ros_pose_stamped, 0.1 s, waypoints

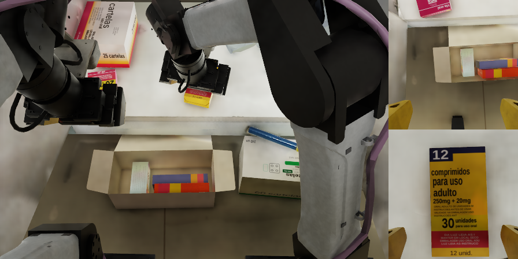R 399 10 196, 45 -10 -89, -23 -97 -1, 85. L 213 184 313, 34 -1 -94, -1 -100 1, 79. Camera -89 3 711, 57 2 -82, 2 -100 -1
right_pose: {position: {x: 0.3993, y: 0.0098, z: 0.1961}, orientation: {x: 0.964, y: -0.116, z: 0.238, w: 0.021}}
right_gripper: {position: 0.0853}
left_pose: {position: {x: 0.2128, y: 0.1836, z: 0.3127}, orientation: {x: 0.985, y: -0.002, z: 0.171, w: 0.005}}
left_gripper: {position: 0.0790}

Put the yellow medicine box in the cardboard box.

right_pose: {position: {x: 0.3971, y: 0.0059, z: 0.1794}, orientation: {x: 0.965, y: -0.112, z: 0.235, w: 0.023}}
right_gripper: {position: 0.0859}
left_pose: {position: {x: 0.2118, y: 0.1836, z: 0.3123}, orientation: {x: 0.985, y: -0.001, z: 0.171, w: 0.003}}
left_gripper: {position: 0.0794}
